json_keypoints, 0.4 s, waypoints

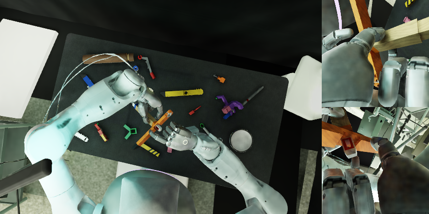R 316 30 276, 19 88 -43, -31 -36 -88, 37, tips -51 -73 200, -48 -118 200, -27 -79 96, -7 -82 91, 12 -87 82. L 358 51 251, -79 -2 -62, 52 -56 -64, 15, tips -46 84 191, -49 112 194, -26 78 96, -7 82 92, 11 86 82. Camera 381 10 1287, 4 1 -100, 16 -99 0
{"right": {"points": [293.6, -76.4, 327.0, 324.7, 40.0, 300.6, 307.1, 19.5, 250.7], "thumb": [-51.2, -73.4, 199.6], "index": [-48.0, -118.1, 199.7], "middle": [-27.1, -78.7, 96.0], "ring": [-6.6, -81.7, 91.4], "little": [12.3, -87.0, 82.0]}, "left": {"points": [452.9, 53.8, 324.4, 367.4, 41.3, 239.3, 349.3, 60.9, 261.8], "thumb": [-45.8, 83.8, 191.3], "index": [-49.4, 111.7, 194.1], "middle": [-26.3, 78.4, 96.5], "ring": [-7.0, 81.6, 91.7], "little": [11.3, 86.2, 82.2]}}

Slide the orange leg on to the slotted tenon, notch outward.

{"right": {"points": [292.5, -96.5, 332.9, 323.8, 20.4, 307.6, 305.6, -1.0, 255.4], "thumb": [-51.1, -73.5, 199.6]}, "left": {"points": [466.0, 74.5, 315.3, 373.1, 51.8, 242.1, 362.5, 63.2, 254.7], "thumb": [-46.0, 83.4, 191.5], "index": [-49.3, 111.5, 194.0]}}
